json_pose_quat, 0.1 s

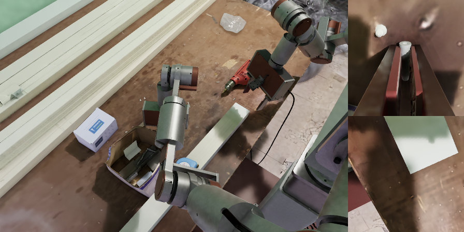R 292 -158 129, 12 22 -97, 89 -46 0, 78. L 488 97 15, -5 7 -100, -85 -52 0, 5. Camera 141 504 914, 35 -45 -82, -79 -61 0
{"right": {"position": [0.292, -0.158, 0.129], "rotation": [0.064, -0.848, -0.514, -0.107], "gripper": 0.078}, "left": {"position": [0.488, 0.097, 0.015], "rotation": [0.021, -0.871, 0.489, 0.038], "gripper": 0.005}}

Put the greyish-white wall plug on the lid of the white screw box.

{"right": {"gripper": 0.076}, "left": {"position": [0.489, 0.097, 0.028], "rotation": [0.021, -0.872, 0.488, 0.037], "gripper": 0.000}}
